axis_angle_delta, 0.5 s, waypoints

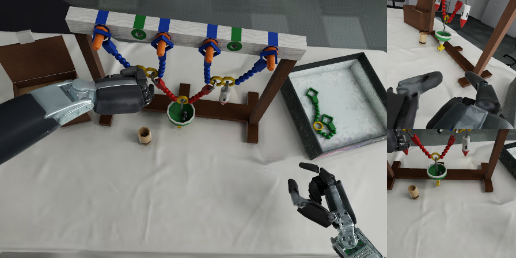R 323 -263 147, 66 73 -21, 75 -61 25, 33, tips 9 15 127, 9 77 144, -2 35 87, -18 32 83, -36 29 82. L 504 69 207, 73 -42 -54, -50 -87 -1, 28, tips -7 11 126, -5 68 144, 4 33 85, 21 31 80, 37 31 78. Camera 154 1 757, 40 -7 -91, -1 -100 7

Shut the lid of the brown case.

right gripper: 4.0; thumb: 0.0 0.0 0.0; index: 0.0 0.0 0.0; little: 0.0 0.0 0.0
left position: -4.1 1.8 0.6; rotation: -0.58 0.38 0.72 0.2; gripper: 3.5; thumb: 0.0 0.0 0.0; index: 0.0 0.0 0.0; middle: 0.0 0.0 0.0; little: 0.0 0.0 0.0
